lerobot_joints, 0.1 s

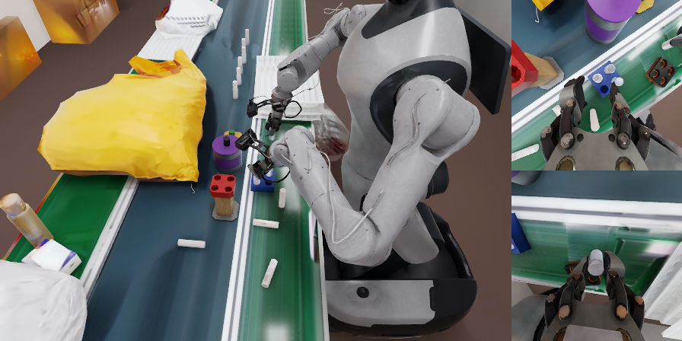R joints -84 -20 57 -122 -16 41 50, 286 -282 59, 22 11 -97, -2 -99 -11, 25. L joints 48 -56 -20 -116 39 31 -51, 341 -11 130, 38 -46 -80, -62 -77 15, 41. Camera 357 755 919, 0 -69 -73, -100 1 0
{"right_j1.pos": -83.6, "right_j2.pos": -20.4, "right_j3.pos": 56.7, "right_j4.pos": -121.7, "right_j5.pos": -15.6, "right_j6.pos": 40.8, "right_j7.pos": 50.3, "right_grip.pos": 21, "left_j1.pos": 47.8, "left_j2.pos": -55.7, "left_j3.pos": -19.6, "left_j4.pos": -115.7, "left_j5.pos": 39.1, "left_j6.pos": 31.3, "left_j7.pos": -51.0, "left_grip.pos": 34}

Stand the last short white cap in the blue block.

{"right_j1.pos": -82.8, "right_j2.pos": -21.3, "right_j3.pos": 64.8, "right_j4.pos": -119.6, "right_j5.pos": -1.2, "right_j6.pos": 35.2, "right_j7.pos": 53.1, "right_grip.pos": 0, "left_j1.pos": 51.6, "left_j2.pos": -45.4, "left_j3.pos": -31.6, "left_j4.pos": -119.4, "left_j5.pos": 26.9, "left_j6.pos": 13.6, "left_j7.pos": -43.1, "left_grip.pos": 35}
